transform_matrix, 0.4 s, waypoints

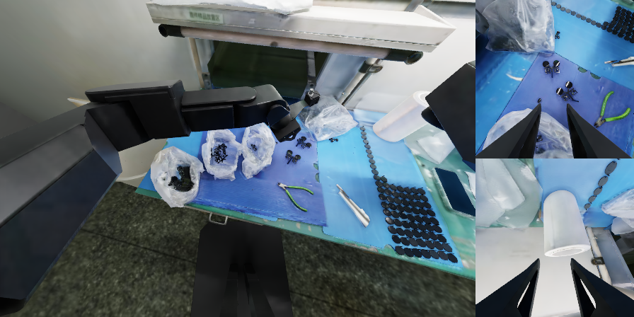R 546 -670 201, 62 -5 -78, 17 98 6, 49. L 507 -150 122, 15 -58 -80, -96 -28 2, 40. Base. Camera 219 23 463, 49 -1 -87, -1 -100 0
right matrix: -0.765 0.167 0.622 0.546 0.170 0.984 -0.054 -0.670 -0.621 0.065 -0.781 0.201; gripper: 0.049
left matrix: 0.238 -0.959 0.154 0.507 -0.768 -0.283 -0.575 -0.150 0.595 0.019 -0.804 0.122; gripper: 0.040
base: 0.000 0.000 0.000

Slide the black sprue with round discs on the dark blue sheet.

right gripper: 0.050
left matrix: 0.221 -0.961 0.167 0.524 -0.770 -0.277 -0.576 -0.190 0.599 -0.001 -0.801 0.105
